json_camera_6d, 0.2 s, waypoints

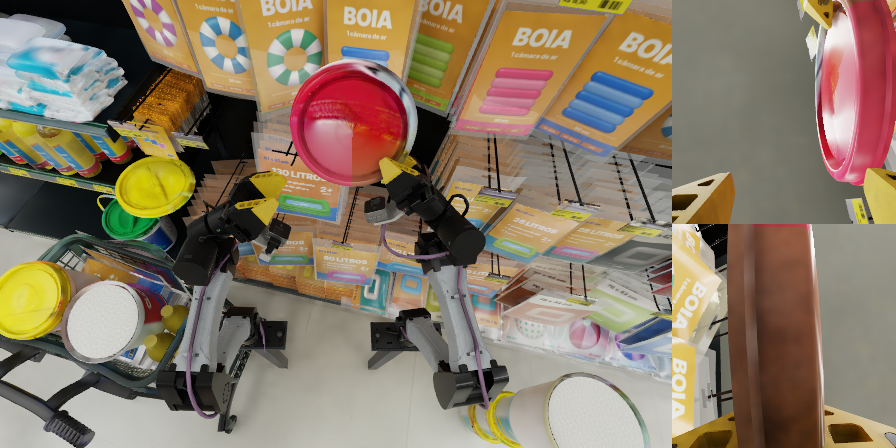R 84 -106 538, -71 -58 -39, -8 63 -78, 21. L -100 -53 530, 83 -38 -40, 8 -63 77, 63. Camera 1838, 2 -49 -87
{"right": {"position": [0.084, -0.106, 0.538], "rotation": [-0.697, 0.520, 0.493, -0.081, 0.626, -0.776], "gripper": 0.021}, "left": {"position": [-0.100, -0.053, 0.530], "rotation": [0.546, 0.678, 0.493, 0.080, -0.628, 0.774], "gripper": 0.063}}

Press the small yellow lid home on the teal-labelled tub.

{"right": {"position": [0.084, -0.106, 0.539], "rotation": [-0.697, 0.521, 0.492, -0.081, 0.625, -0.776], "gripper": 0.000}, "left": {"position": [-0.079, -0.089, 0.550], "rotation": [0.558, 0.667, 0.494, 0.079, -0.635, 0.768], "gripper": 0.065}}
